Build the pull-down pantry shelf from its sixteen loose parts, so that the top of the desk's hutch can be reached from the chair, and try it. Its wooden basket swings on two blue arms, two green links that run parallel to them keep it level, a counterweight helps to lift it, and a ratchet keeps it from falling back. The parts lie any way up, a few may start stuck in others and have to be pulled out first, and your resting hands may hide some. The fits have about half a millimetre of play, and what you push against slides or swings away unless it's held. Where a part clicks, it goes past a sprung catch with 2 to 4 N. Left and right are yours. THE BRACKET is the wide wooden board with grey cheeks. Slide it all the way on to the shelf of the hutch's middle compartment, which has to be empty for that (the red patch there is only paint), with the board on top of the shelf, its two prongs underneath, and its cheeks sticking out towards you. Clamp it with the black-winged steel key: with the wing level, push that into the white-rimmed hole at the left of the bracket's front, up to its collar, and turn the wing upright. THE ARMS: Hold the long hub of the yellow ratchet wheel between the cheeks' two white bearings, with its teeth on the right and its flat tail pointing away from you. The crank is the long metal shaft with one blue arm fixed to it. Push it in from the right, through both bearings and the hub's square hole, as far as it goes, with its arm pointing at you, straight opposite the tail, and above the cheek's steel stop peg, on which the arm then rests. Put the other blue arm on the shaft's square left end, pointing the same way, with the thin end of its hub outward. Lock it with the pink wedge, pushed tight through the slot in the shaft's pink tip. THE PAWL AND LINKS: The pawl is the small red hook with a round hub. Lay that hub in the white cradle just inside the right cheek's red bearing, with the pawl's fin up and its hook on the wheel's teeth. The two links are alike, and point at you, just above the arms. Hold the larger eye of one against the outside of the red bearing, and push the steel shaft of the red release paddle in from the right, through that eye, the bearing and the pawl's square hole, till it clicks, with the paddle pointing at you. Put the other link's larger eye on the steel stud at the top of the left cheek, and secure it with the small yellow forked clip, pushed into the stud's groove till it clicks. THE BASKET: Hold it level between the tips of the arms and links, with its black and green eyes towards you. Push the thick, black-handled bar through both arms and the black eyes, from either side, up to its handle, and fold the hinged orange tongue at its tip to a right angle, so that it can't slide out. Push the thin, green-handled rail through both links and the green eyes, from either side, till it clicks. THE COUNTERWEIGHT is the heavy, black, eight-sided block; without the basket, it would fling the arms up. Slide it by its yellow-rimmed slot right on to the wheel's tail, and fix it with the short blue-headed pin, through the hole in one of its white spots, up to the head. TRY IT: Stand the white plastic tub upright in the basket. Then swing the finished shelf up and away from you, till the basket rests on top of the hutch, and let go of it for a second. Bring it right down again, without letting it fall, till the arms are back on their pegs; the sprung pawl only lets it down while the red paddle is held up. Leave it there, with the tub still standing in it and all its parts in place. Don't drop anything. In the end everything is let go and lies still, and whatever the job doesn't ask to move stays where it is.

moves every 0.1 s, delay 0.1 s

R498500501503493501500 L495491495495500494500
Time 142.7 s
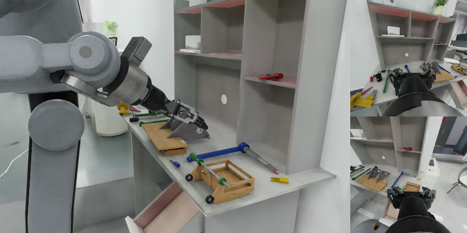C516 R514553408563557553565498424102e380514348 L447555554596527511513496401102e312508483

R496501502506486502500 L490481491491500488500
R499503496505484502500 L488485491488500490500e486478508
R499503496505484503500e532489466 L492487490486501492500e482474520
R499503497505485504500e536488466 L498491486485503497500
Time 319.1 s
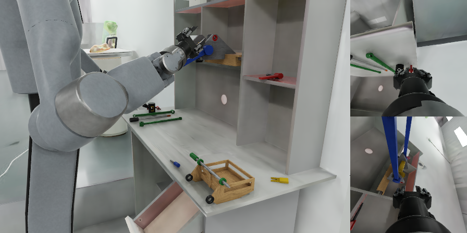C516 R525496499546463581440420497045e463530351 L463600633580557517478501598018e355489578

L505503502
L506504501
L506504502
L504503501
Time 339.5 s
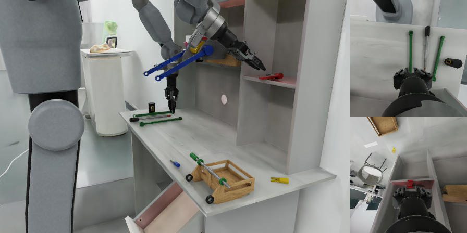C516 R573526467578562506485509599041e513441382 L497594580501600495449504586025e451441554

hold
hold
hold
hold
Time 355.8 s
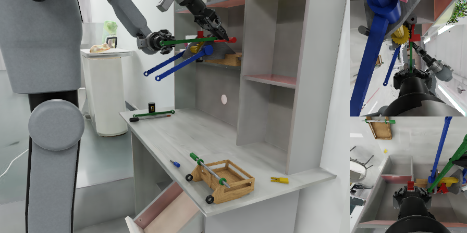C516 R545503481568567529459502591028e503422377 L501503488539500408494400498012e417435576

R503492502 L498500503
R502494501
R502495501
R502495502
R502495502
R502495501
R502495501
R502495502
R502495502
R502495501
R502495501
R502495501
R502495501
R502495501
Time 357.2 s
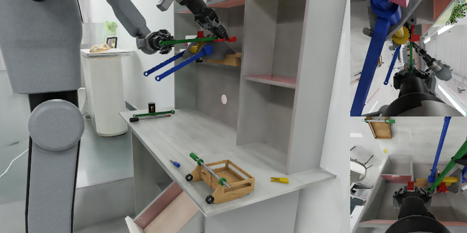C516 R545502481568567530459501591028e503421376 L500503489539500408494400498012e417435577

R502496501
R502498501
hold
hold
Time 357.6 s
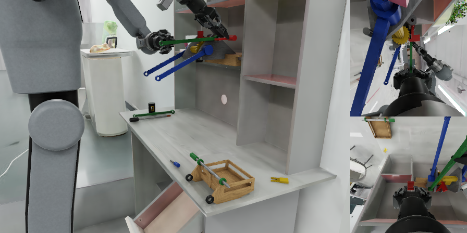C516 R545502482569566530459501591028e503421377 L500503489539500408494400498012e417435577

R499499504
R498499507
R496500509
R496501509
R496501509
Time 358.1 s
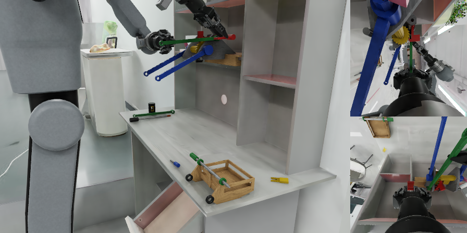C516 R544501484569566530460501592028e504421380 L500503489539500408494400498012e417435577

R496501509
R497501509
R497501509
R496501509
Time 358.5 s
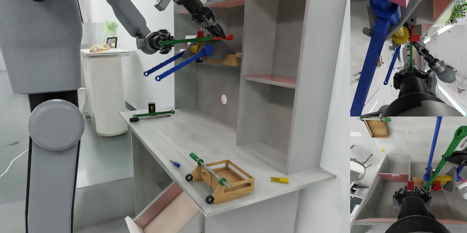C516 R543501488569566530460501592028e504420384 L500503489539500408494400498012e417435577

R496501509
R495500510
R496500509e498493512
R496500510e497492513 L500500500501500499514
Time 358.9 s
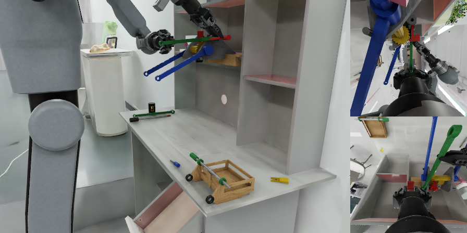C516 R541501491569566530460501592028e505419387 L500503489539500408494400498012e417435577

R497500509 L500500500500500499505
R497500509
R496500510
R496500510
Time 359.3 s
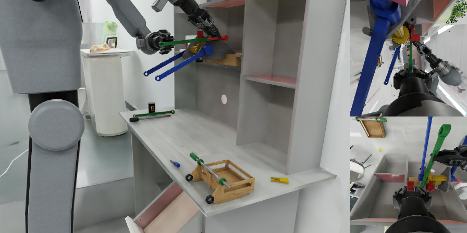C516 R540501494569566530460501592028e504417392 L500503489539500408494400497016e417435577

R496500509
R497500506
R498500506
R497500507e496494509
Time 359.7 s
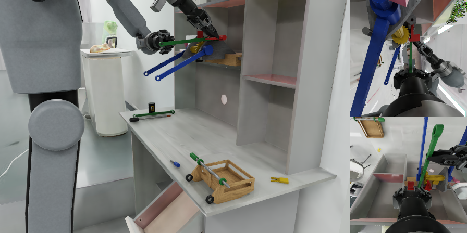C516 R539501497569566530460501591028e504417395 L500503489539500408493400498016e417435577

R497500507e496493509
R498500505
R497500506
R497500506
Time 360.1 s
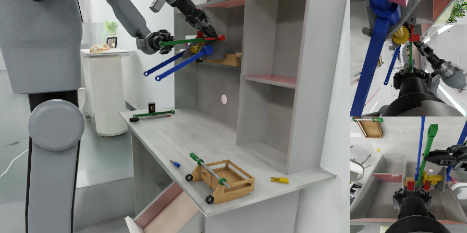C516 R538502499569566529460501592028e503416397 L500503489539500408493400498016e417435577

R497500506
R498500504
R499500503
R499500503
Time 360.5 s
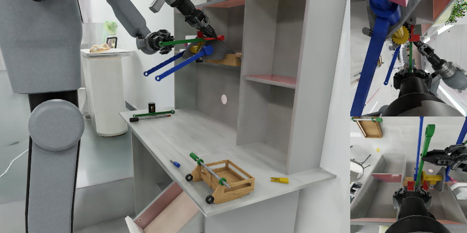C516 R538502499569566529460501592028e503415398 L500503489539500408493400498016e417435577

R499500503
R499500503
R499500502
R499500502
R499500503
R499500503500499500514
R499500502500499500510
R499500502500500500508
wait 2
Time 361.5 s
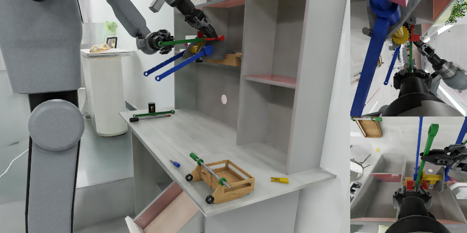C516 R538501500569566529460501592036e503415399 L500503489539500408493400498016e417435577

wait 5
R493495498
R487488495
R484483494
R485482493
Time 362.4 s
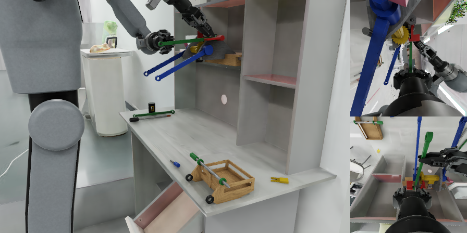C516 R534499499569566529460501592037e502414398 L500503489539500408493400498016e417435577

R486483492
R486483492
R493489495e490488494
R499495498e492491497
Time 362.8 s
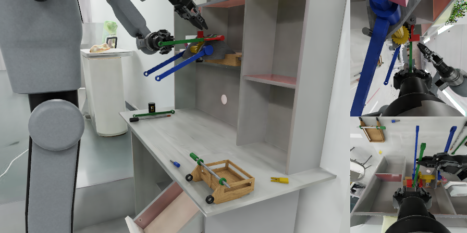C516 R528493497569566530460501591037e499410396 L500503489539500408493400498016e417435577

R502499497
R502500497
R502500497
R502499498
R501499498
R502499498
R502499498
R502499498
R502499498
R502499498
R502500498
R501500498
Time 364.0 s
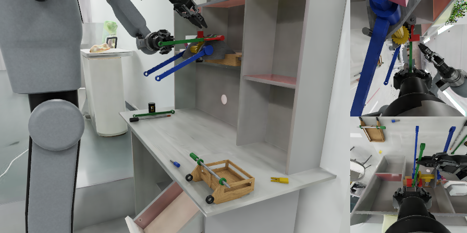C516 R528492497569566530460501592037e498409395 L500503489539500408493400498016e417435577

hold
L501505500505499499517
L501509501510499498517
L500508500511499498511
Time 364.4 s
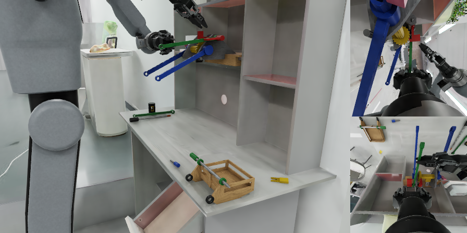C516 R528492496569566529460501592037e498408395 L501505489540506409492401490030e416433576

L500509500511499498500
L500510499511499498500
L501510499511499498500
L500509499511498498500
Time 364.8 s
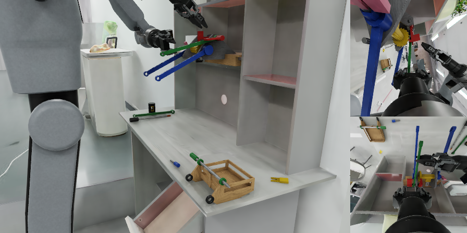C516 R528492496569566529460501592037e498408395 L502510489543519412489404474032e413428575

L500509500511498498500e489493501
L500508499509498498500e489497502
L501506499508498498500
L500505499506499499500
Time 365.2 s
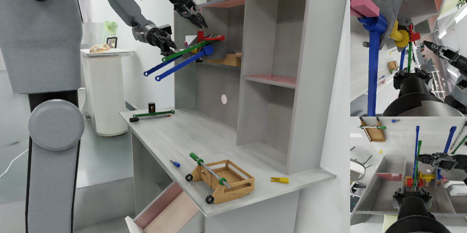C516 R528492496569566529460501592037e498408395 L502513490546529416487409461032e410426575

L500506500506499499500
L501508501508498499500
L501506499507498499500e492499502
L499502498503499499500e493503504
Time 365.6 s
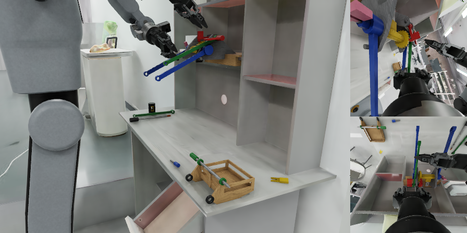C516 R528492496569566529460501592037e498408395 L503517490549538422487414450032e408423574

L499500498
hold
hold
hold
